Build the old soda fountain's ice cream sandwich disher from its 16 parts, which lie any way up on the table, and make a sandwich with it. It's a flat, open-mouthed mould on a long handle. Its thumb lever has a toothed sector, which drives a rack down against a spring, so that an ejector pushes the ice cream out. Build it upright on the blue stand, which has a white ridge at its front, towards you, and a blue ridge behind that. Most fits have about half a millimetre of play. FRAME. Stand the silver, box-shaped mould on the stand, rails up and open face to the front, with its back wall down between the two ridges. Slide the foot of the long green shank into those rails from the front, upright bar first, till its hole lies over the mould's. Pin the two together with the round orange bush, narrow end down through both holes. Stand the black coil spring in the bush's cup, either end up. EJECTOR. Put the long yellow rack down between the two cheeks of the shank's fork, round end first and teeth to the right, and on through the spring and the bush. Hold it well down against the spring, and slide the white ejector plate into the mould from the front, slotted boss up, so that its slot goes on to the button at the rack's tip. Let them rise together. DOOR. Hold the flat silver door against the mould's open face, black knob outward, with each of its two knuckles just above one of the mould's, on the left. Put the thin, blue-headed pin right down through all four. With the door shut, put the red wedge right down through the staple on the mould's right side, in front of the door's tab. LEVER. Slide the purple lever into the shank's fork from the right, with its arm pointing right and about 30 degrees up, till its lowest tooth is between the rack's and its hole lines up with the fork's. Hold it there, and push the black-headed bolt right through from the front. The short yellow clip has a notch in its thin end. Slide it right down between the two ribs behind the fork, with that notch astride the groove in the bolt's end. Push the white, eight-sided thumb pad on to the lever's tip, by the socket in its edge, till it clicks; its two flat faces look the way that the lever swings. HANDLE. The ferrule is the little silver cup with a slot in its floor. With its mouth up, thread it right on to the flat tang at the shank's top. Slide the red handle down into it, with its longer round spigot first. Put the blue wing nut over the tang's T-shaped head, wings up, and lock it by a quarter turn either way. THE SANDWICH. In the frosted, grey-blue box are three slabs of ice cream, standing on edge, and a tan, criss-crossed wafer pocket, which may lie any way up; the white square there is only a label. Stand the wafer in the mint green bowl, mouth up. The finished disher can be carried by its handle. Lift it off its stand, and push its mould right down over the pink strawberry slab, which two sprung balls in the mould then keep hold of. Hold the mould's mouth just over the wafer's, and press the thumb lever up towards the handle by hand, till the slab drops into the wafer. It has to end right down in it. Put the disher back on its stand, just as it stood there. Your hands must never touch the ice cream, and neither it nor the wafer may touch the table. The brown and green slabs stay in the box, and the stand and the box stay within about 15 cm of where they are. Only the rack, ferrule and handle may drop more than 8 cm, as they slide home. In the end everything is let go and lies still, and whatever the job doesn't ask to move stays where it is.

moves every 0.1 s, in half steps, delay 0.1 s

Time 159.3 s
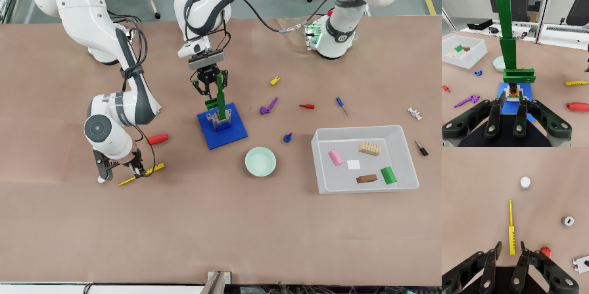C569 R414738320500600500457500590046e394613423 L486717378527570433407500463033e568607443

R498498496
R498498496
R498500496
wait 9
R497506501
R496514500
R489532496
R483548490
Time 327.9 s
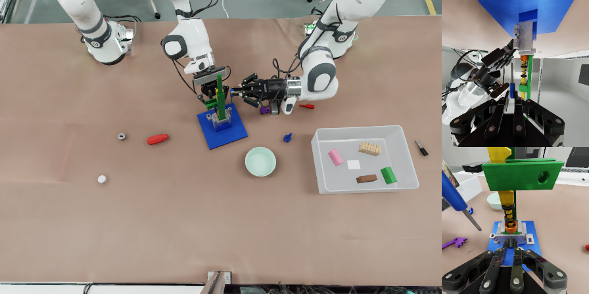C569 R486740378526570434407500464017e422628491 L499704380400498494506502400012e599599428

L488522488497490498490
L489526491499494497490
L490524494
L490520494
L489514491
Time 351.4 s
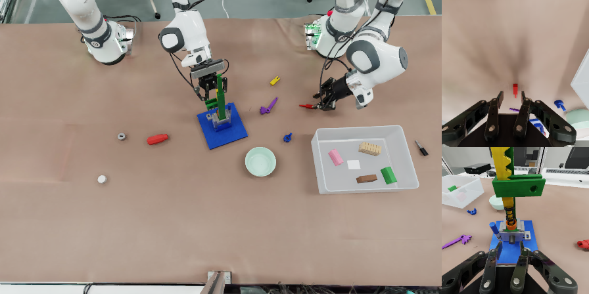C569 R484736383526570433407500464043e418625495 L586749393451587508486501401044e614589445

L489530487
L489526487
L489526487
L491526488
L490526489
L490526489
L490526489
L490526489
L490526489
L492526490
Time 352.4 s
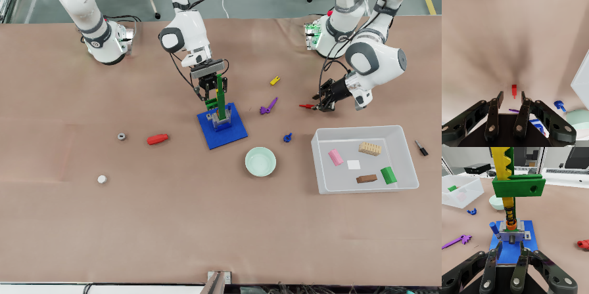C569 R484736383526570433407500464043e418625495 L585750392451587507486500401044e613590442

L496522495
L501516498
L503510499
L504504500
L504502500
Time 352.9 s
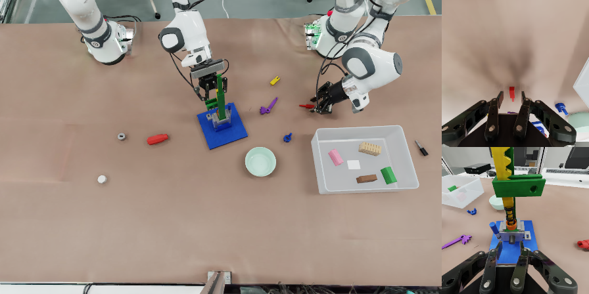C569 R484736383526570433407500464043e418625495 L584753391451587508485500401044e611591439

L503502502
L503502502
L503502502
L503502502
L503502502
L503502502
L503502502
hold
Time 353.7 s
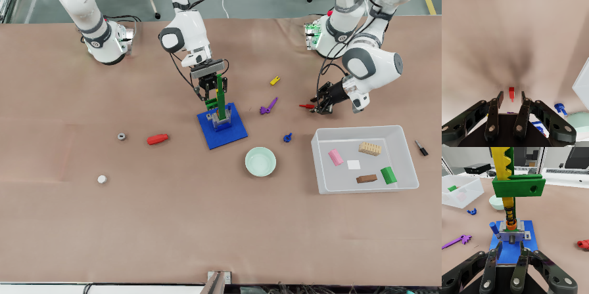C569 R484736383526570433407500464043e418625495 L585753391451587507486500401044e611592439

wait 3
L498502503
L498504503
L498506503
L499506502
L499506502
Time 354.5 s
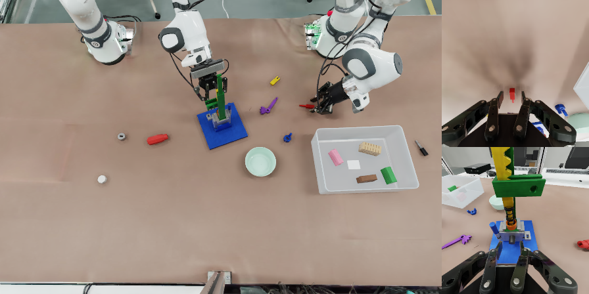C569 R484736383526570433407500464043e418625495 L585753392451587507486500401044e611592438

L498504499
L498504499502500501460
L498502496500500500460
L498502496500500500460
L498500496500500500471
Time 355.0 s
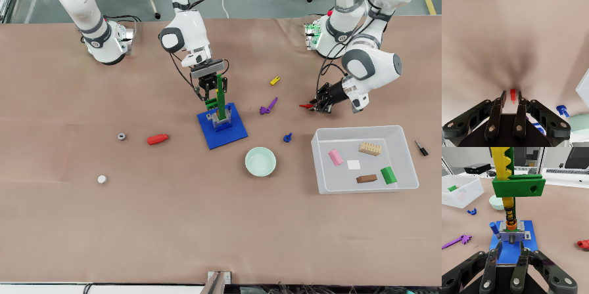C569 R484736383526570433407500464043e418625495 L585754392451587508486501401014e611592438

L498500496500500500486
L499500497500500500488
L499500497500500500488
L499500497500500500488
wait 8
R500498500503502499500
R497494501
R494488503509504496500
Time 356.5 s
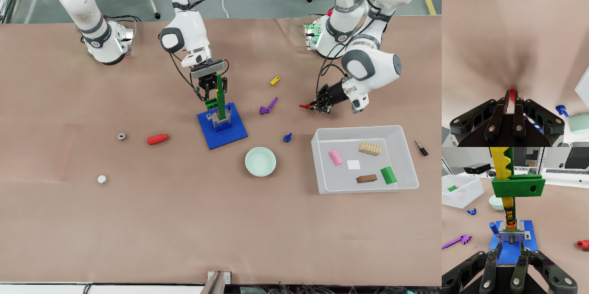C569 R484736382526570433407500464043e418624495 L585754391451587508486500401012e611592437

R488480505513506494500
R483474509518506492500
R478470510522508490500
R473468514527508490500
R468468518529508489500
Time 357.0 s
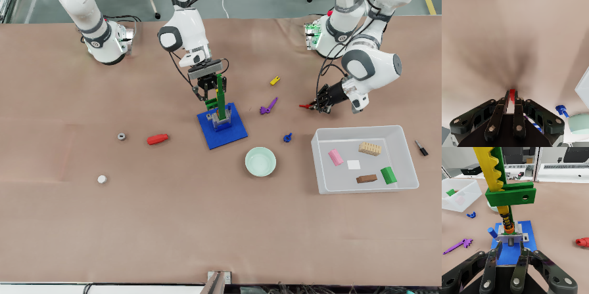C569 R483732381526573437405507469043e414617490 L585754391451587508486500401012e611592437

R469468521529506489500
R468468523530506488500
R467468525533506487500
R469468526533506487500
R470468527536506486500
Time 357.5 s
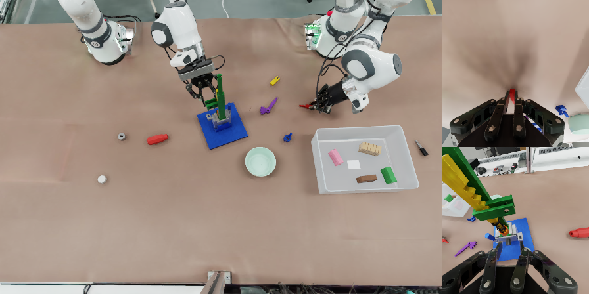C569 R478726381528580447404518478043e404605479 L585754391451587508486500401012e611592437

R473466526537506485500
R475466527537508485500
R478466526536506482500
R479468527535506484500 L500494500
R480468526533506483500 L500490500
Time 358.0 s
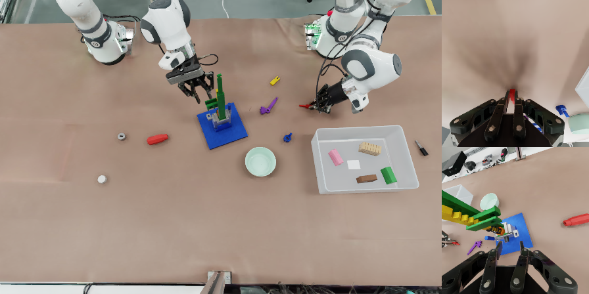C569 R473721382531587462405530490043e390595467 L585754391451587508485500401012e611592438

R482470522531506483500 L500474500
R485472521530506485500 L498458499
R488476521527506486500 L488440500503504499490
R491478520523506488500 L477422503502508501490
R493482517522506490500 L459414506503514499490
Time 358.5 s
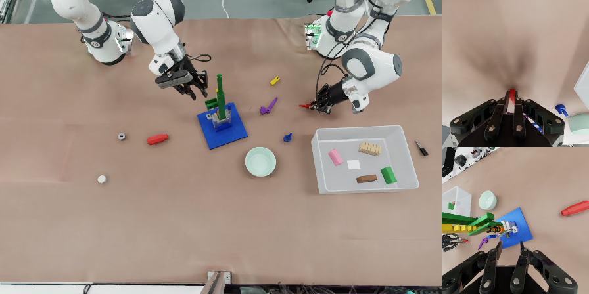C569 R469716382537590476408539501043e378590459 L584751391452587510484503401012e611591441

R494484515522506490500 L449414512503520499490
R494482510523508488500 L439418517505524496490
R495480509523508488500 L434422521506526494490
R494478506526510487500 L423416524508530491490
R495478504527510486500 L415410526508536486490
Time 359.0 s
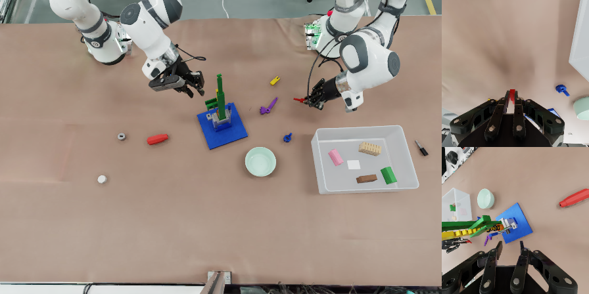C569 R467713383542590487411544511043e373589457 L573739392456587520470507405012e612588451

R495478501530512485500 L396398534509542477490
R491478499530512485500 L384390539507548472490
R490480497529512487500 L372386548503554463490
R491482495527512486500 L368388550500558456490
R494484494526512487500 L369400548493556449490
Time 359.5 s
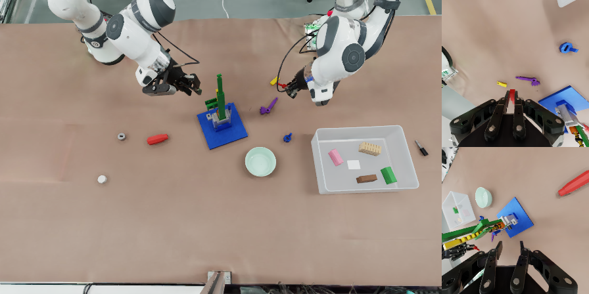C569 R465710383550587500416548526043e369588455 L549721400481591536444520420012e609587457

R494486494526510487500 L375412543488554446490
R495488492525510489500 L385434530482548448490
R493490491525512489500 L395452517480544451490
R494492487524512491500 L411474501479536457490
R494496487526512492500 L423484492480528463490
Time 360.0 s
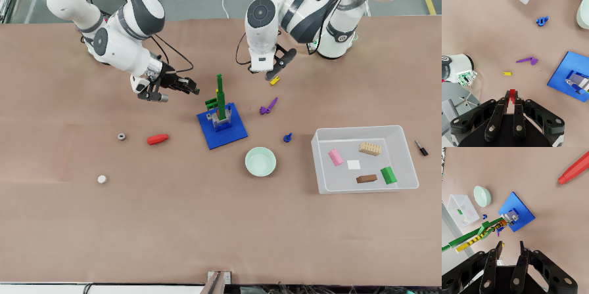C569 R464707383558581511423550539043e368588454 L526707410520595524428531438012e600588456

R495500485525512494500 L439492485479522469490
R495504481525512494500 L450492482479518473490
R494510478524512495500 L457490479477516475490
R495516476523512497500 L459488478476514477490
R496520475523512497500 L458488477475514479490
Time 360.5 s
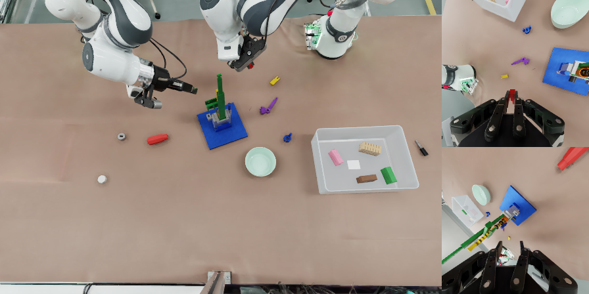C569 R464703382566573520430550551043e368588452 L516707410536593510425535444012e590593449

R498522476522510499500 L454488475473516479490
R498522476522510499500 L449492472470516480490e438530491
R498522476522510499500 L444494469466518480490e431536494
R498524476522510499500 L434498459457520479490
R496524475522510499500 L425502449451522481490
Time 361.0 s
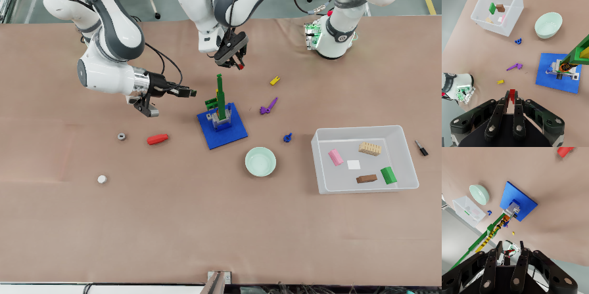C569 R464702379571565526436546561043e373590450 L506707408545589489422534447012e580598447

R496526475523512500500 L416508437446524482490
R497526473523512500500 L413512428442524484490
R497528473526512499500 L411516418442524489490
R500528472528512500500 L415518413441522493490
R499530469531514499500 L421516409445520495490
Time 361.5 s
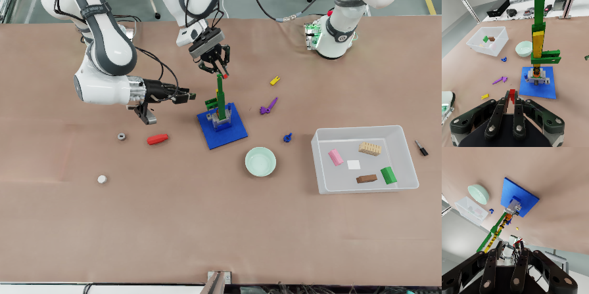C569 R464701376577556531442543569043e379593447 L491711398546576454415523453012e567607447

R502532469533514499500 L426514408447518499490
R505534468536514498500 L432510411452516502490
R505538468539514500500 L436508416458516505490
R510540464543516498500 L442506422463516508490
R512542460546516497500 L447504425465516508490
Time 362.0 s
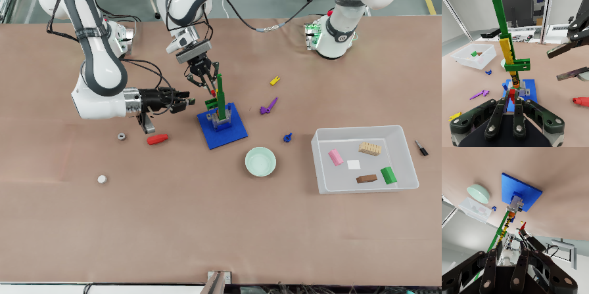C569 R465700371584542534451535580043e386598440 L480717384540561432410511458012e557616447

R515544455551518495500 L454502431468514507490
R515546451557518494500 L459500436470512508490
R520550442561518492500 L469498449475510506490
R524554435564518489500 L480496458478508506490
R527558430567518488500 L489492471482506503490
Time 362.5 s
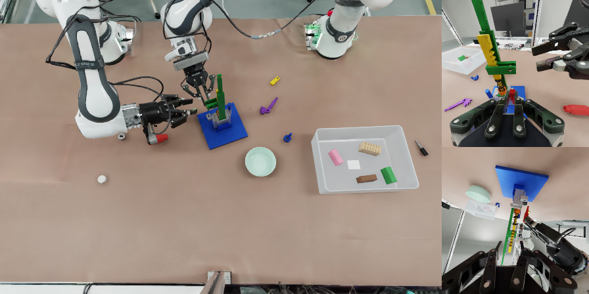C569 R468700362592520533464516592043e392608429 L476722376533554423407503462012e554620446

R530560429568518487500e523598407 L494488478486506504490
R529560436564514489500e516592417 L496484484487506502490
R527556442559512491500 L496482486489506503490
R522550455550508494500 L498482487489504503490
R520546466541506497500 L498482487490504501490
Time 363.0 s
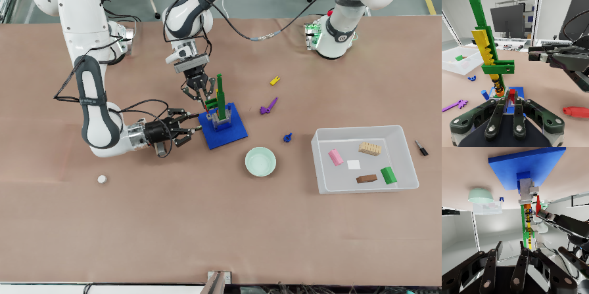C569 R473704350597498525475491596043e395620417 L476723374533553422407502463012e553621446

R517542475535504500500 L498482487488504500490
R516540481532502500500 L498482487488504500490
R510540487528500503500 L498482487488504500490
R507540492526500504500 L498480487490504501490
R502540497522500506500 L498480487490504501490
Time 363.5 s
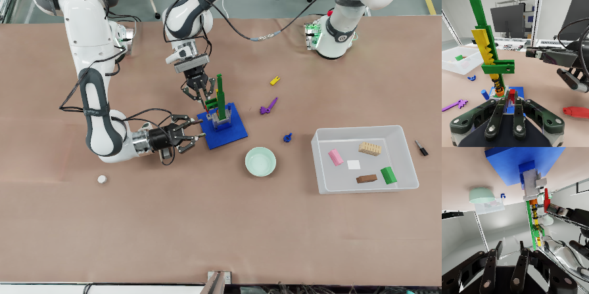C569 R476704345597492522477483596043e395625413 L476723374532552421407501463012e553622446

R500540500520498505500 L501482491490504501490
R501540503519498507500 L500484493493504500490
R501540503519498507500 L500484493493504500490
R501540503519498507500 L501484494493504500490
R501540503519498507500 L501484494493504500490
R501540503519498507500 L501486494493504500490
R501540503518498506500 L501486494493504500490
R501540503518498506500 L502484492493504500490
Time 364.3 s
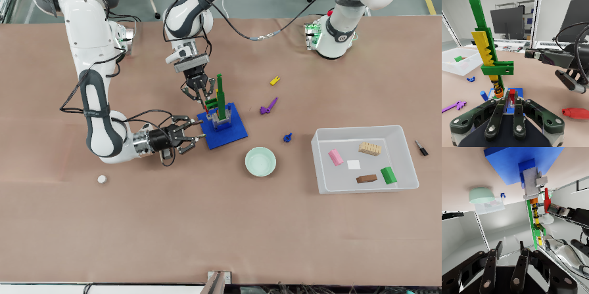C569 R476704345597491522477482596043e395626413 L476722374532551420407501463012e553622446

R501540503518498506500 L502484492493504500490
R499542502517498507500 L501484494495502501490
R499542502517498507500 L501484494495502501490
R499542502517498507500 L501484494495502501490
R500500500500500500500 L500500500500500500490
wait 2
R498508503
R495512504
R495510504e500500500
R499504502502500501500e500500500
R499502502e500500500
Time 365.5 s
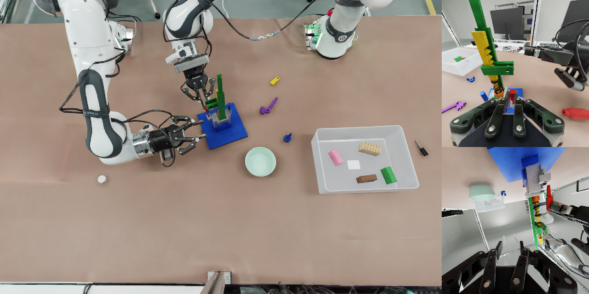C569 R476703344597490523476484596043e395626412 L476722374532551420407501463012e553622446

Re500500500
hold
hold
hold
hold
Le500500500
L500500500e500500500
Le500500500
Le500500500
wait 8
L500500500
L501502498498502499490
L501504498
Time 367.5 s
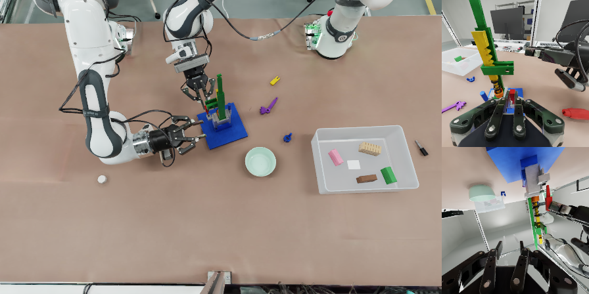C569 R476703344597490522476483596043e395626412 L476722374532551420407501463012e553622447

L504506498
L504508498497502501490
L505510496
L506510497
L506508497496502500490
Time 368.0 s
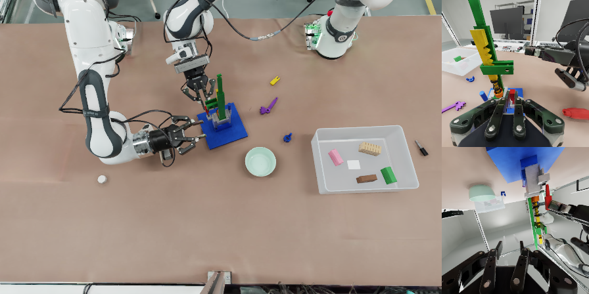C569 R476703344597490522476483596043e395626412 L476723373532551420407501463012e553622447

L505506499
L504504498495502501490
L504504498495502501490
L502502497495502501490
L502502497495502501490
L502502497495502501490
L501502498495502501490
L501502498495502501490
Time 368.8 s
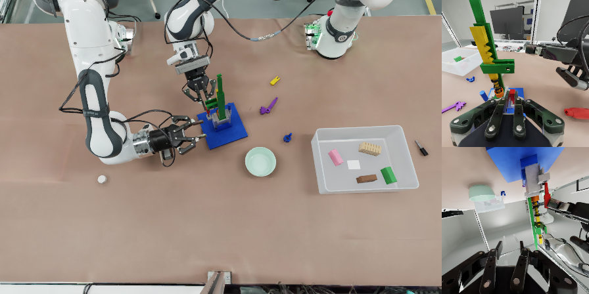C569 R476703344597490522476483596043e395626412 L477724373532551420407501463012e553622447

L500500496495502501490
L499498495495502501490
L499498495495502501490
L499498495
L498498496
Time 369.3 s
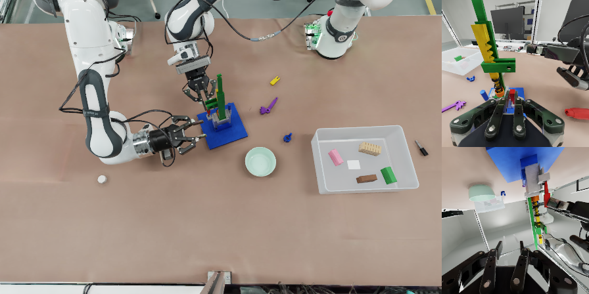C569 R476703344597490522476483596043e395626412 L477724374532551420407501463012e553622447

L498498496
L498496496
L498496496
L498498496
L499498497
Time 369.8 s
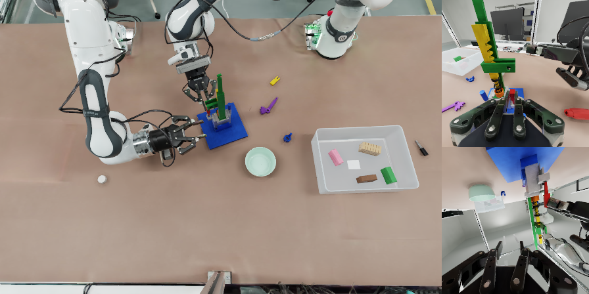C569 R476703344597490522476483596043e395626412 L477724373532550419407500464012e553622447

L499498497
hold
L499500497
hold
hold
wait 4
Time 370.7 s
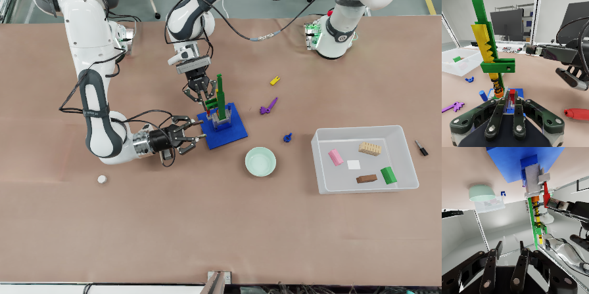C569 R476703344597491522476483596043e395626412 L477724373531549419407500464012e553622447

hold
L500502500
L500504500
L500504500
L500506500
L500504500
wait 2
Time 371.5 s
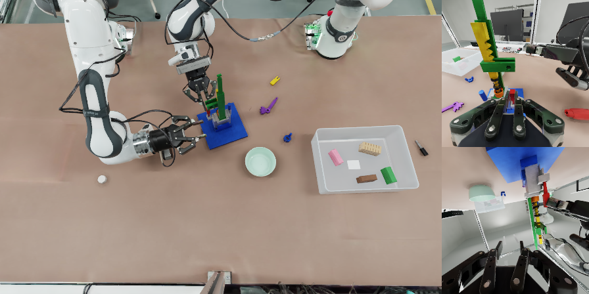C569 R476703344597491523476483596043e395626412 L477725373531549419407500464012e552622447

hold
hold
L498502499
L498504499
L498506499
L498506499
L498506499
L497506501
L497506501
L498504499
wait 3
L498504499
L498506499502500501490
L498512499503500502490
L498514499505500503490
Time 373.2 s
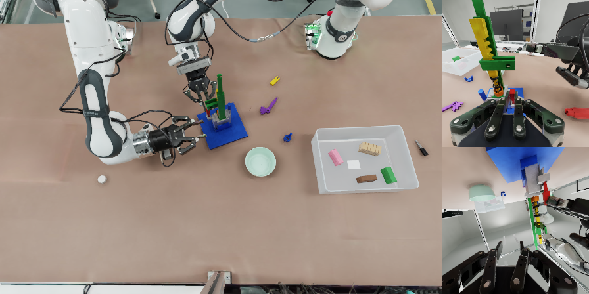C569 R476703344597491523476483596043e395626412 L477726373531549419406500465012e552623446

L501518498508500502490
L501520498508500502490
L501522498508500502490
L502522501508500502490
L501520503503498502490
